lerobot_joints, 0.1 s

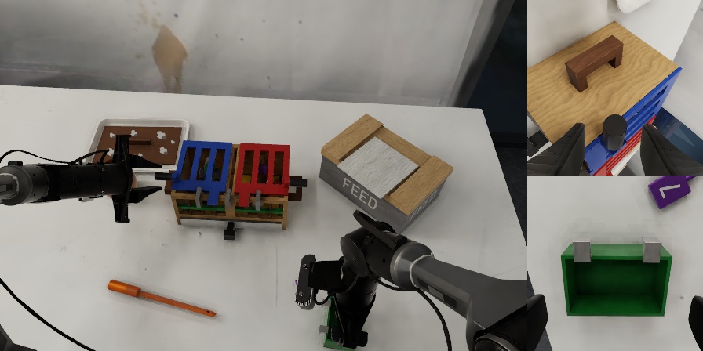R joints 26 81 -36 0 49 -52, 174 -186 69, 1 0 -100, 99 -11 1, 98. L joints 3 100 -48 -91 42 3, 398 194 126, 57 -60 -57, 72 2 69, 38. Camera -152 -69 821, 63 5 -77, 8 -100 0
{"right_j1.pos": 25.6, "right_j2.pos": 81.3, "right_j3.pos": -36.5, "right_j4.pos": 0.3, "right_j5.pos": 48.8, "right_j6.pos": -52.3, "right_grip.pos": 98, "left_j1.pos": 2.9, "left_j2.pos": 99.7, "left_j3.pos": -47.6, "left_j4.pos": -91.2, "left_j5.pos": 42.3, "left_j6.pos": 3.3, "left_grip.pos": 38}

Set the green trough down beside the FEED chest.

{"right_j1.pos": 25.5, "right_j2.pos": 81.9, "right_j3.pos": -36.5, "right_j4.pos": 0.8, "right_j5.pos": 49.0, "right_j6.pos": -52.9, "right_grip.pos": 100, "left_j1.pos": 5.0, "left_j2.pos": 98.9, "left_j3.pos": -46.9, "left_j4.pos": -87.4, "left_j5.pos": 44.8, "left_j6.pos": 1.0, "left_grip.pos": 38}
